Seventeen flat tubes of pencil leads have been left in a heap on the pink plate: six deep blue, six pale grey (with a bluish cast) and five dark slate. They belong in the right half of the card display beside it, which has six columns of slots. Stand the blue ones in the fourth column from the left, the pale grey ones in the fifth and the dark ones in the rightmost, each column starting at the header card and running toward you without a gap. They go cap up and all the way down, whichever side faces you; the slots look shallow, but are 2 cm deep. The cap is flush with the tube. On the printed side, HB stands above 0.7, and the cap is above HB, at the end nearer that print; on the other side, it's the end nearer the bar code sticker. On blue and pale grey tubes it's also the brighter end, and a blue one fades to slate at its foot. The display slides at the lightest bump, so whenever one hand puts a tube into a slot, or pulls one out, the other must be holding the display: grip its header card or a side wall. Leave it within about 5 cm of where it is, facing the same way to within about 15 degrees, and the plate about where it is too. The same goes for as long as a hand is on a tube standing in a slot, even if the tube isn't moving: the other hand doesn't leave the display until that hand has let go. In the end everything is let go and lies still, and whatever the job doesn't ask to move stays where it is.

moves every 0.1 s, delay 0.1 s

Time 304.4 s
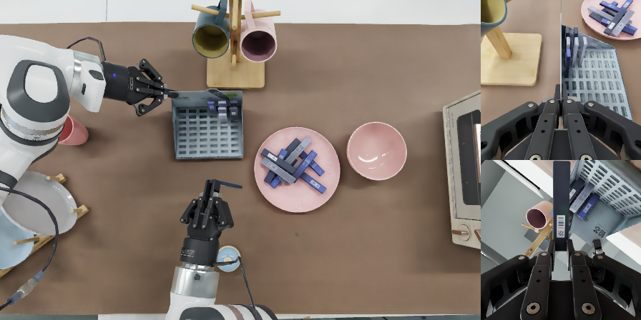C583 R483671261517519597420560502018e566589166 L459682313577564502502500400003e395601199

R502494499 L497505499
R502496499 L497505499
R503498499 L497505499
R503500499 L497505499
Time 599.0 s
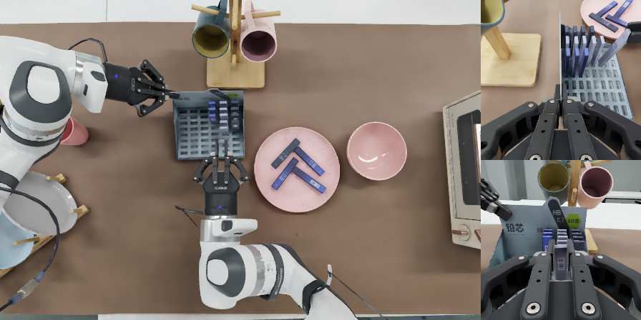C583 R487683285500509600600497500018e562595176 L460682313577564502502500400003e395601199

R504504502 L495503500
R504504502 L495503500
R504504503497498501490 L495503500
R505504504497498501490 L495503500
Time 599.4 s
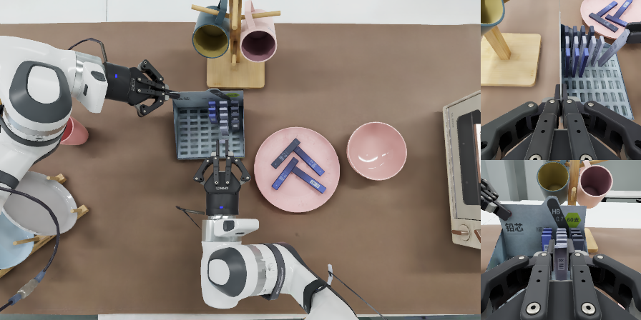C583 R487684285500509600600498500018e562595176 L460682313577564502502500400003e395601199

R504504504497498500490 L495503500
R504504503497498500490 L495503500
R504504503497498500490 L495503500
R504504503497498500490 L495503500
R504504503497498500490 L495503500
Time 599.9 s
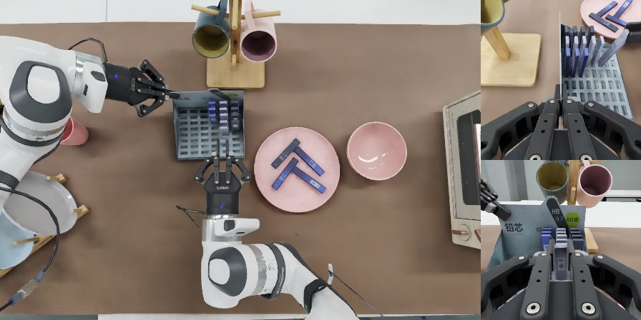C583 R488684285500509600600499501018e562595176 L460682313577564502502500400003e395601199

R504504502497498500490 L495503500
R504504501 L495503500
R503504500 L495503500
R502504499 L495503500
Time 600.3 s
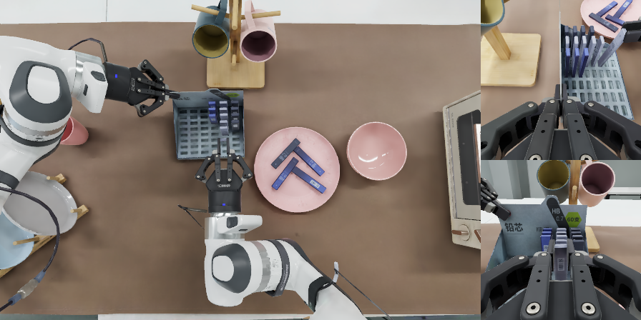C583 R488684287497511599600500503018e563595176 L460682313577564502502500400003e395601199

R502504498 L495503500
R502504498 L495503500
R501503498 L495503500
R501503498 L495503500
R501503499 L495503500
R500502499 L495503500
R500502499 L495503500
L495503500
L495503500
R501501504496500500490 L495503500
R501501509491500501490 L495503500
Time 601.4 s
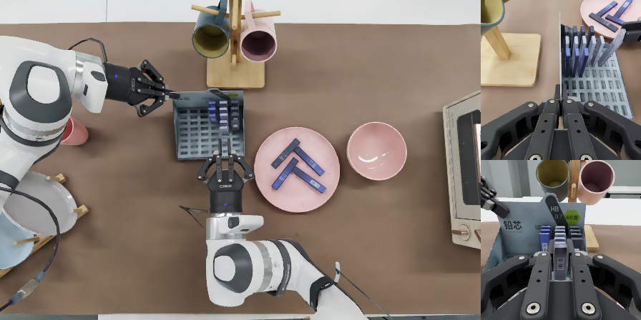C583 R489685286497512599600499503018e564594176 L460682313577564502502500400003e395601199

R501502513487500501490 L495503500
R501502516484501500490 L495503500
R500502513487502499514 L495503500
R499501509491502498514 L495503500
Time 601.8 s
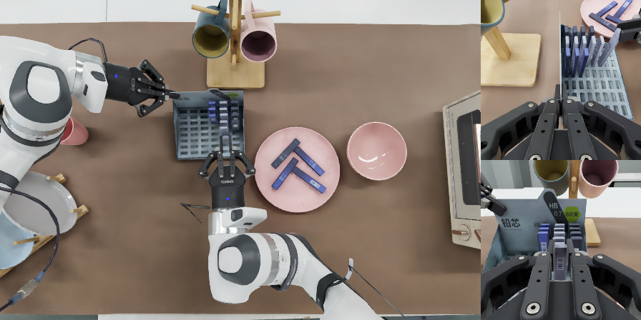C583 R489685288496521598600502504018e566593177 L460682313577564502502500400003e395601199

R498499506496502498514 L495503500
R496495505498502498509 L495503500
R493492505 L495503500
R492491505 L495503500
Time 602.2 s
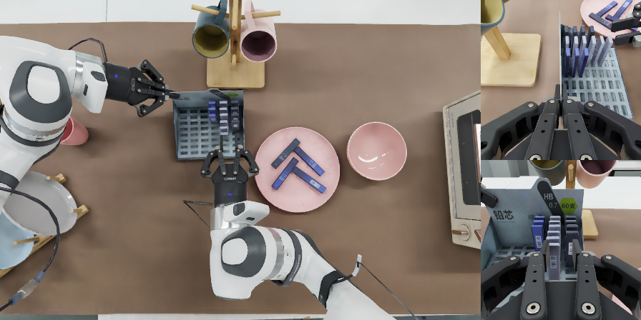C583 R491688289497527596600500503032e567593177 L460682313577564502502500400003e395601199

R491489506 L495503500
R492491506 L495503500
R494494504 L495503500
R496499502 L495503500
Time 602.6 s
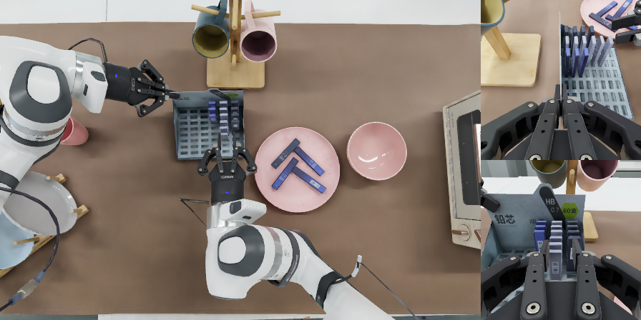C583 R490685290498527596600500502032e567593177 L460682313577564502502500400003e395601199

R498502501 L495503500
R499493488498500499500 L495503500
R499484476496499498500 L495503500
R503475471489498495500 L495503500
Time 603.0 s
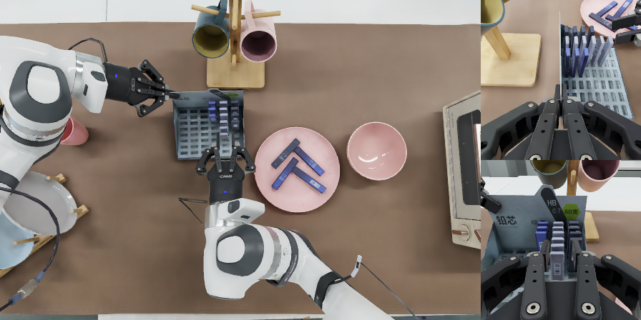C583 R489685289498529596600499502032e568592177 L460682313577564502502500400003e395601199

R509467470484497493500 L495503500
R523467476481495491500 L495503500
R535472482480494490500 L495503500
R548483487479493489500 L495503500
